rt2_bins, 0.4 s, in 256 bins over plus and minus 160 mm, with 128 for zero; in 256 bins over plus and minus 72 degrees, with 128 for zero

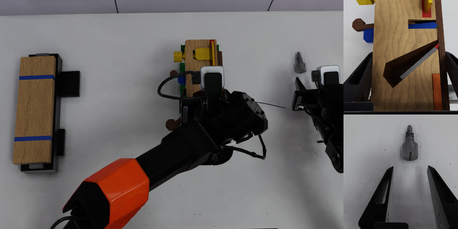R 438 -278 33, 86 5 -51, 6 -100 0, 40. L 366 -18 145, 76 0 -65, 0 -100 -1, 80. Camera 75 57 913, 30 0 -95, -2 -100 0

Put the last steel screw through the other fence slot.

0 150 130 114 128 128 128 148 128 128 128 128 128 128 148
